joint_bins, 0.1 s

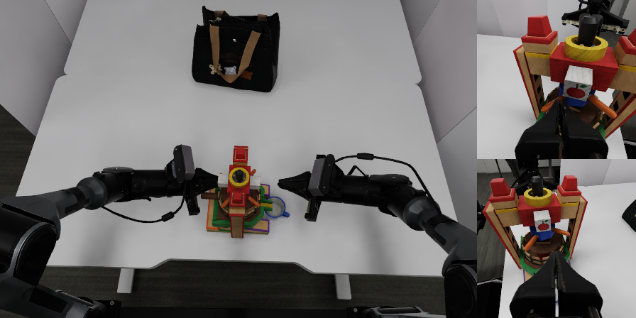R joints 0 88 -36 -95 -58 45, 271 -103 180, 23 88 -43, 97 -24 2, 0. L joints -18 96 -39 79 -53 -37, 283 41 153, 21 -89 -40, -97 -23 -1, 0. Camera -3 -9 848, 44 1 -90, 3 -100 0

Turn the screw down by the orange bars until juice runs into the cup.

129 131 125 129 129 128 0 127 129 126 128 129 128 0
